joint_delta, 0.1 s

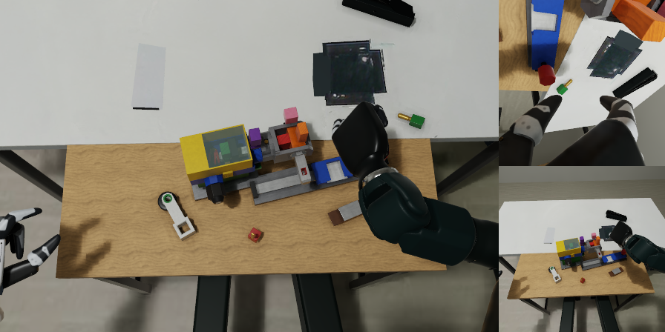R joints -60 -41 53 -23 -76 17 66, 496 -140 170, 49 -23 -84, 81 49 34, 41, tips 9 66 189, 25 125 187, 7 87 132, -14 98 127, -34 112 121. L joints 14 78 -23 -20 -1 -20 58, 322 350 228, 56 -83 -1, 70 47 55, 42, tips 10 96 186, 0 142 196, 15 94 146, 37 102 140, 57 114 131. Camera 180 39 1017, 29 0 -96, 1 -100 0

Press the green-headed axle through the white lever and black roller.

R499490482548523518504497t500501500i500500500r500500500 L500500500500500500500505t500501500
